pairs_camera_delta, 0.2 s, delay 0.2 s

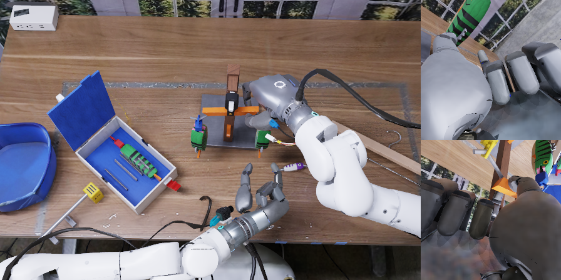R 81 -64 990, -17 27 95, -5 96 -28, 11, tips -67 -151 223, -66 -169 224, -35 -148 128, -15 -150 123, 1 -156 118. L 123 64 1088, -1 -96 27, 100 -1 -1, 44, tips -61 143 222, -60 197 222, -27 155 120, -5 155 118, 13 161 109. Camera 1195, 0 -40 -92

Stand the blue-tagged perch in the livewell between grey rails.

R: position x=+0 y=+0 z=+0 rotation rx=+0.1 ry=-0.1 rz=+0.0 grip=-11 | L: position x=-29 y=-3 z=+6 rotation rx=+0.3 ry=+2.9 rz=+3.0 grip=+2 thumb thumb_x=+0 thumb_y=+0 thumb_z=+0 index index_x=+0 index_y=+0 index_z=+0 ring ring_x=+0 ring_y=+0 ring_z=+0
